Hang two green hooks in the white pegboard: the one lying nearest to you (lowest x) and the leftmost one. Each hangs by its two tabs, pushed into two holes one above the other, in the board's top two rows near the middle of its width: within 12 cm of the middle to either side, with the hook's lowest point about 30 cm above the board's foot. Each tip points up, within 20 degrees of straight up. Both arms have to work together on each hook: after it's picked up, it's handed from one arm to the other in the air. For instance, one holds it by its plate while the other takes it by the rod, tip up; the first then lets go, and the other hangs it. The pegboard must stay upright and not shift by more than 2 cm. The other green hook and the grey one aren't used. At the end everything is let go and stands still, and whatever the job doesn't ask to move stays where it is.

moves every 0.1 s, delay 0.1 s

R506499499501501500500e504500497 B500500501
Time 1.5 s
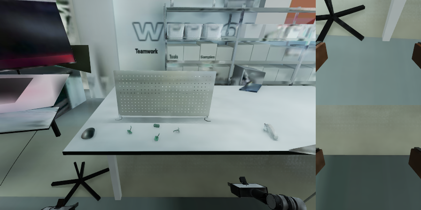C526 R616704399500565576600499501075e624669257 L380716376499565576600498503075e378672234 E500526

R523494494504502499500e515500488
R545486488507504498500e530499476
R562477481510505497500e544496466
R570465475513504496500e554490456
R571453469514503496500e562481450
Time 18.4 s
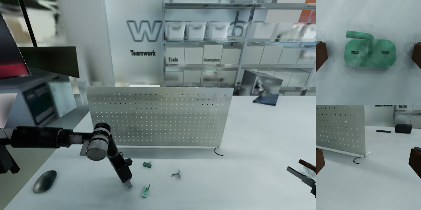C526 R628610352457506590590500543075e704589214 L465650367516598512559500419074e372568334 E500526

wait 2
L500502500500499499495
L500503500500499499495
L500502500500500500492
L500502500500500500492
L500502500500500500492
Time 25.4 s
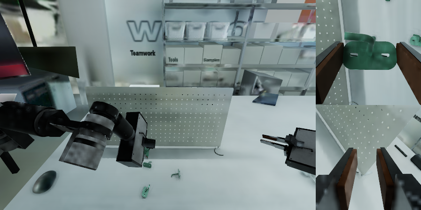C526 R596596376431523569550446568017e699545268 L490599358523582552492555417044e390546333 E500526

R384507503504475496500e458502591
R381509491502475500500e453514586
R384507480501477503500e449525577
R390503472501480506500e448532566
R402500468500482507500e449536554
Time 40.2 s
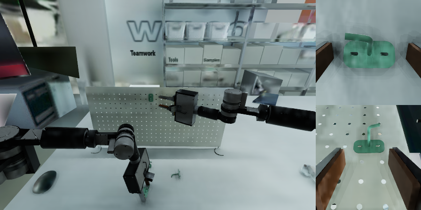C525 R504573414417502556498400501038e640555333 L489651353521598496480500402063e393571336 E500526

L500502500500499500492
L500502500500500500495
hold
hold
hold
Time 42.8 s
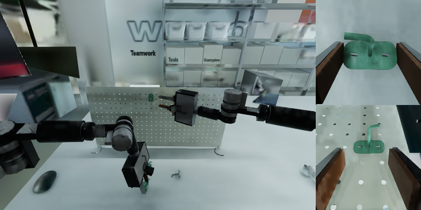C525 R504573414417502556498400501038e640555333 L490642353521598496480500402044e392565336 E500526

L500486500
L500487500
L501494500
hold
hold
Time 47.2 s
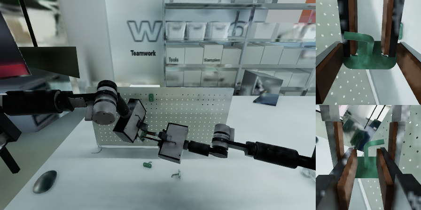C525 R487599383408501538533450580017e638590332 L487603385529586541468549419044e384544333 E500526

R500501500
R499501499
R499501499501500500495
R500500500501500500495
R500500500500500500494
R500500500500500500494
R500501500500500500495
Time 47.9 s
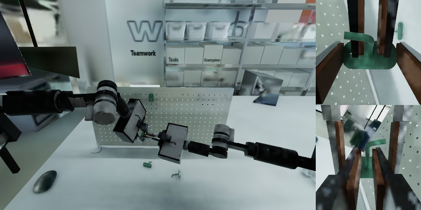C525 R487599382408501538533449580006e638590332 L487603385529586541468549419044e384544333 E500526

R500500500500500500495
hold
hold
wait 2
R500500500500500500506 L500500500500500500523
L500500500500500500523
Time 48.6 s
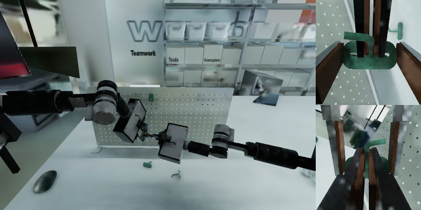C525 R487599382408501538533449580003e638590332 L487603385529586541468549419059e384544333 E500526

L500500500500500500506
hold
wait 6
L492490498e493495498
L477472493e479485494
L475469492e477484493
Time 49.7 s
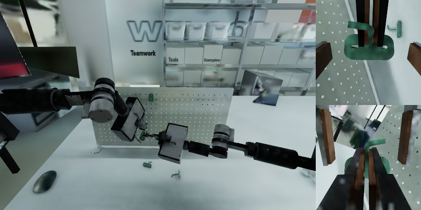C525 R487599383408501538533449580003e638590332 L482597383529587541468549419066e381542332 E500526

L489485497e490493497
L498497500
hold
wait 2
R503499503503501499500e502500500
R511494513511502494500e506489500
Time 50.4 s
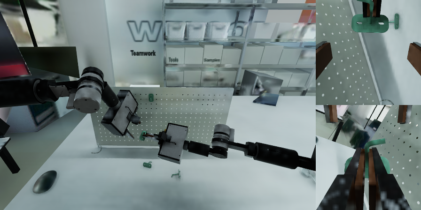C525 R487599383408501539533447578003e639587332 L479593382529586541468549419066e376539331 E500526

R521487525521504489500e511473501
R531479536528506485500e516465500
R538470541532506483500e519457498
R543462543535507482500e520456495
R544458540533507482500e519458492
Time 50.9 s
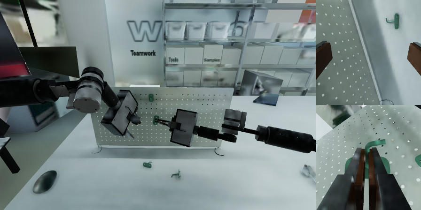C525 R505586403413502550517407534003e646571331 L479593382529586541468549419066e376539331 E500526

R540459533529506484500e517462491
R533465526523506488500e513473492
R520478515513504493500e508484495
R507492505504501497500e503494498
hold
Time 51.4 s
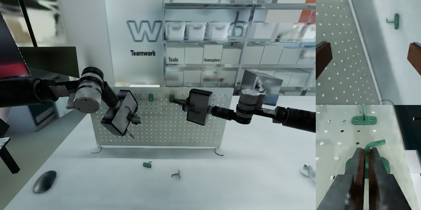C525 R519571414418500557500400499003e652557328 L479593382529586541468549419066e376539331 E500526

hold
hold
hold
hold
hold
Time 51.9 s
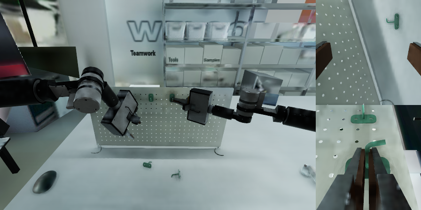C525 R519571414418500557500400500003e652557328 L479593382529586541468549419066e376539331 E500526

hold
R500501502
R500501503
R500500502
R500500502500500501500
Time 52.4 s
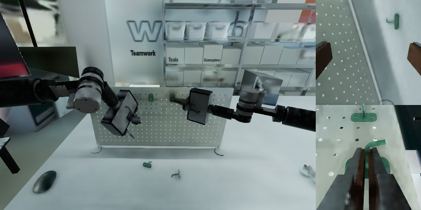C525 R519571415418500557500400500003e652557328 L479593382529586541468549419066e376539331 E500526

R500501502
R501501502
R501500502
hold
hold
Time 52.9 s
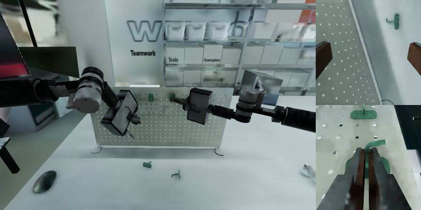C525 R519572416418499557501400500003e652558328 L479593382529586541468549419066e376539331 E500526

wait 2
R499500501499500500500
R499500502
R500499502
R500500502
R499501502
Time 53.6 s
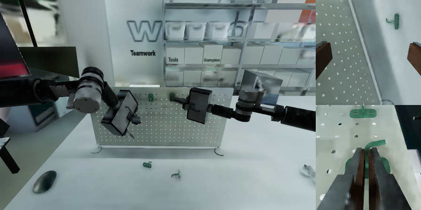C525 R519571417418500557501400500003e651557328 L479593382529586541468549419066e376539331 E500526

R500501502
R500501502
R500502502
R500502501
R500502502
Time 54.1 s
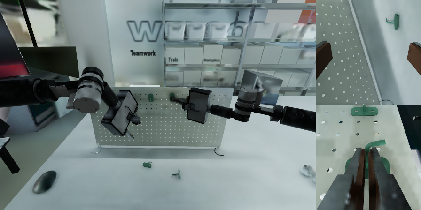C525 R519572417418500557501400500003e651558329 L479593382529586541468549419066e376539331 E500526

hold
hold
R499502501
R500503501
R500502501
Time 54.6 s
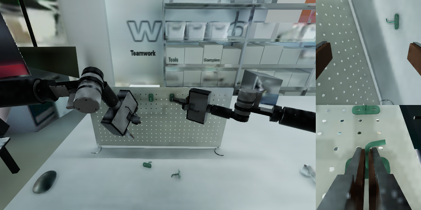C525 R519573418418500557501400500003e651559329 L479593382529586541468549419066e376539331 E500526

hold
R500502500
hold
hold
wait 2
R500501500499500500536
